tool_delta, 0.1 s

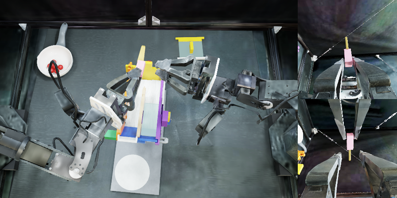R 19 530 262, -97 0 24, 0 -100 -1, 31. L -30 529 248, 48 -1 88, -2 -100 -1, 12. Camera 868, -1 94 35, 100 1 0

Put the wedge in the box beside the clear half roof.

R499500505500500500499 L500500500500500501488
